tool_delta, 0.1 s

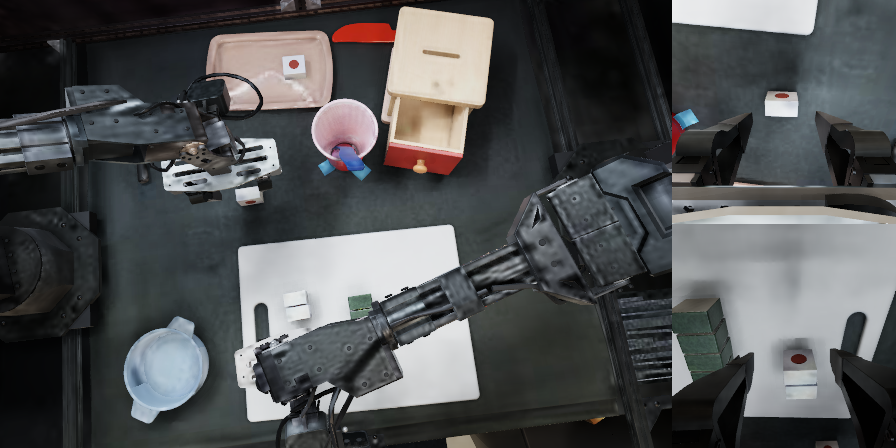R -50 630 -55, 3 100 0, -98 2 -17, 60. L -157 633 176, 1 100 0, -98 1 -19, 61. Camera 714, -1 98 19, 100 1 0

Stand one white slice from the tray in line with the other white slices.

R500500500500500500501 L497499502499499499501
